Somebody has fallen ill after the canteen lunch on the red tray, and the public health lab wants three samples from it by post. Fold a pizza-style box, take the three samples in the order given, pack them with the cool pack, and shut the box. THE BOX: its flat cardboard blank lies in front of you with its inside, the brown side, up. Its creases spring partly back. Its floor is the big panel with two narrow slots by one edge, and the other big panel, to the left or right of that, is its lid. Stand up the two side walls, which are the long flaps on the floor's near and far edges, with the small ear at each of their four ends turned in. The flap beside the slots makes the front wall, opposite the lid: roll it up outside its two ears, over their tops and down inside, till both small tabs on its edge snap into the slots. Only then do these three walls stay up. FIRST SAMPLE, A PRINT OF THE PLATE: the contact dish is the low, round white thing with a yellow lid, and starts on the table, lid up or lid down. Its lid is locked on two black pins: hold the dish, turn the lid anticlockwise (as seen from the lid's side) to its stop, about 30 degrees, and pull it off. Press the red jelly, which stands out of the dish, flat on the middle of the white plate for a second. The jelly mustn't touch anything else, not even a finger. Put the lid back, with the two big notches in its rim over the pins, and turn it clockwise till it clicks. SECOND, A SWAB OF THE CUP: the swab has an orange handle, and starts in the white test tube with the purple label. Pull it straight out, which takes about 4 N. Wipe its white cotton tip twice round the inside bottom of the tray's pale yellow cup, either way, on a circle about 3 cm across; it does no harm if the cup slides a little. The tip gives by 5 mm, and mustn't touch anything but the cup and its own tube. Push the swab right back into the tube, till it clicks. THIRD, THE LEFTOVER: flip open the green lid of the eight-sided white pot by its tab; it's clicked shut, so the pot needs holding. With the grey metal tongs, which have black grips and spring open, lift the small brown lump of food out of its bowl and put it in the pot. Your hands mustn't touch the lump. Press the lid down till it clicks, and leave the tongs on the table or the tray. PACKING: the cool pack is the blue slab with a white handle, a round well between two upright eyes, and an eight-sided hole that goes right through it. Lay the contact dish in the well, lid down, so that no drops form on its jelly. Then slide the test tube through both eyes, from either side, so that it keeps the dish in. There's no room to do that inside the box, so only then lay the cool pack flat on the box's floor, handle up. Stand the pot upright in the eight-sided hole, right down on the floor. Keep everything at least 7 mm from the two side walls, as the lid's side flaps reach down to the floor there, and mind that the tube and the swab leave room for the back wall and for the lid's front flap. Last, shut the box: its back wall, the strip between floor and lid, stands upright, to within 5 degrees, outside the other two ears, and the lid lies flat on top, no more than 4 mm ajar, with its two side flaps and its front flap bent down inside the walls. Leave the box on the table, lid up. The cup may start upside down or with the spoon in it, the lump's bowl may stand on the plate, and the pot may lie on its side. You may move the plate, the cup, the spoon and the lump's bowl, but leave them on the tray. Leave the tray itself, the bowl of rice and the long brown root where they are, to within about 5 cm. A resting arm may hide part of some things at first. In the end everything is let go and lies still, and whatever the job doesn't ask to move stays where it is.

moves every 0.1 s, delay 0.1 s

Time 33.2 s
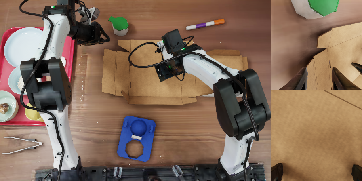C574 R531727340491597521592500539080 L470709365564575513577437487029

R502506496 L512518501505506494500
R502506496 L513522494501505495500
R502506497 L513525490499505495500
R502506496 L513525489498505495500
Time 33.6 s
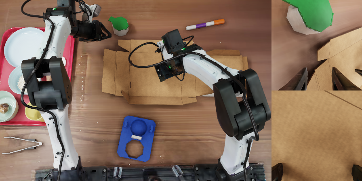C574 R531727340491597521592500539080 L472710370567572520574437477029

R502506496 L513524489497505496500
R502506496 L512524490498504496500
R502506496 L512525490498504496500
R502506496 L510523487496504496500
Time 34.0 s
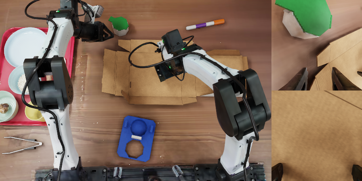C574 R531727340491597521592500539080 L474712371568570521573437473029

R502506496 L508520487495503497500
R502506496 L507519487495503497500
R502506496 L506519487495503497500
R502506496 L506519487495503497500
R502506496 L506519487495503497500
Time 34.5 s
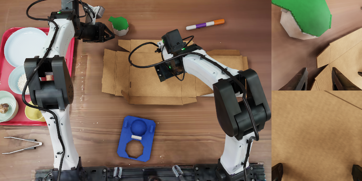C574 R531727340491597521592500539080 L474712371569569521572436472029

R502506496 L505516490495502498500
R502506496 L504510494497501499500
R502506496 L502503497
R502506496
